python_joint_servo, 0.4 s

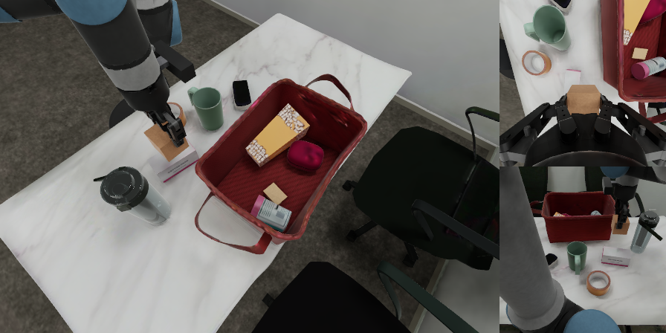R joints -213 -93 116 -113 -90 -121, 440 -128 197, 0 -1 -100, 100 -3 0, 57. Camera 770 -222 603, -31 33 -89, 74 67 -1
arm.servo_j([-3.718, -1.629, 2.029, -1.980, -1.577, -2.116])
arm.gripper.move(0.057)

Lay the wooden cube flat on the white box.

arm.servo_j([-3.784, -1.634, 2.271, -2.210, -1.575, -2.044])
arm.gripper.move(0.017)
